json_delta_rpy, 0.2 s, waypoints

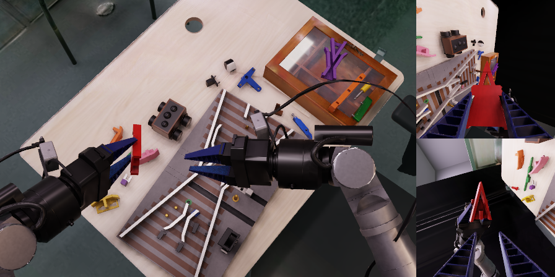R 390 -144 229, 61 76 -24, -36 -1 -93, 38. L 473 -55 218, 35 -84 -42, 21 -36 91, 47. Camera 169 -56 1024, 29 -16 -94, -48 -88 0

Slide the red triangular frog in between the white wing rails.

{"right": {"position": {"x": 1.5, "y": 13.9, "z": -1.8}, "rotation": {"roll": 7.5, "pitch": 4.6, "yaw": 0.7}, "grip": 0.36}, "left": {"position": {"x": -9.7, "y": -9.3, "z": -2.7}, "rotation": {"roll": -5.3, "pitch": 6.7, "yaw": 1.1}, "grip": 0.03}}
